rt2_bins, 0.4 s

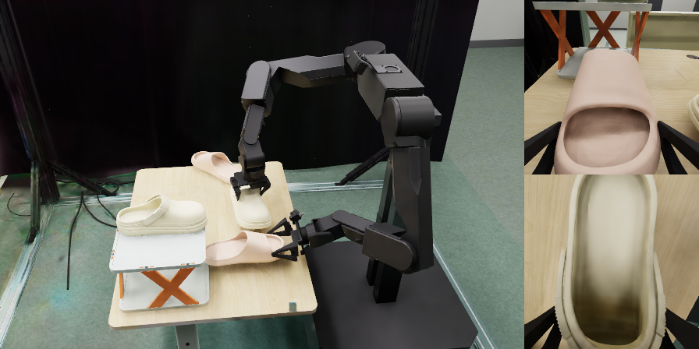R 421 -41 97, 8 -15 -99, -97 -25 -4, 81. L 364 193 78, 98 3 -21, 4 -100 2, 92. Camera 513 1324 1122, -8 -82 -56, -99 10 0

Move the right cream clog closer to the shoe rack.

0 130 130 117 128 128 130 149 144 126 118 128 129 128 125
